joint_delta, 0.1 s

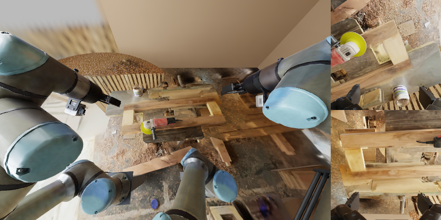R joints 45 -126 110 -96 -71 -41, 377 -343 436, 48 -1 -88, -1 100 -2, 88. L joints 59 -124 114 -101 -83 -9, 372 247 392, 38 -7 -92, 34 94 7, 88. Camera 72 5 768, 54 -5 -84, -6 -100 3

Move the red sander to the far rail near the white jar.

L428554503494484555500
